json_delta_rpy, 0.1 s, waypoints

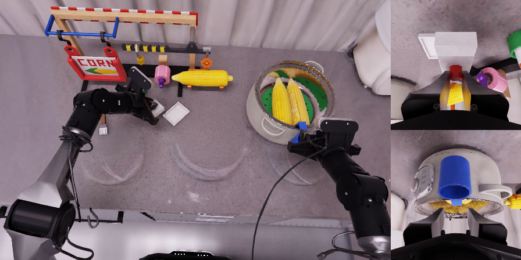R 400 -309 176, 76 0 -65, 1 100 1, 36. L 519 131 100, 45 -44 -78, 69 72 0, 15. Camera 139 0 772, 40 -1 -91, 3 -100 2

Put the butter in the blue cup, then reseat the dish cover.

{"right": {"position": {"x": -19.7, "y": -5.4, "z": 29.4}, "rotation": {"roll": -0.2, "pitch": 0.5, "yaw": 0.0}, "grip": 0.40}, "left": {"position": {"x": 20.3, "y": -57.3, "z": -7.7}, "rotation": {"roll": -0.4, "pitch": -1.8, "yaw": 1.7}, "grip": 0.00}}
